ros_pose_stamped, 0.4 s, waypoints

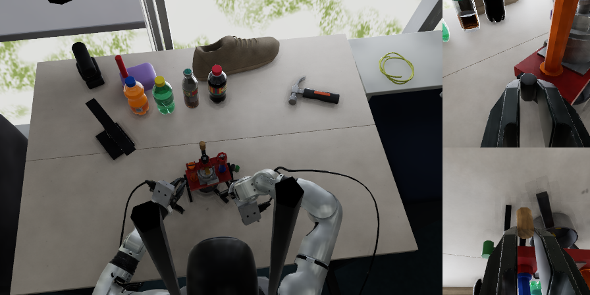R 301 -44 78, 28 13 -95, -35 94 2, 13. L 347 107 79, 80 -54 -25, -56 -83 -2, 13. Camera -27 12 1047, 44 -3 -90, -8 -100 -1
right_pose: {position: {x: 0.3014, y: -0.0436, z: 0.0782}, orientation: {x: -0.175, y: 0.972, z: 0.038, w: 0.151}}
right_gripper: {position: 0.0131}
left_pose: {position: {x: 0.3474, y: 0.1073, z: 0.0791}, orientation: {x: 0.755, y: -0.238, z: 0.586, w: 0.174}}
left_gripper: {position: 0.0127}

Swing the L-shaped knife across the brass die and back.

right_pose: {position: {x: 0.3101, y: -0.0684, z: 0.0737}, orientation: {x: -0.335, y: 0.931, z: 0.053, w: 0.133}}
right_gripper: {position: 0.0000}
left_pose: {position: {x: 0.3475, y: 0.1074, z: 0.0792}, orientation: {x: 0.755, y: -0.239, z: 0.585, w: 0.174}}
left_gripper: {position: 0.0000}
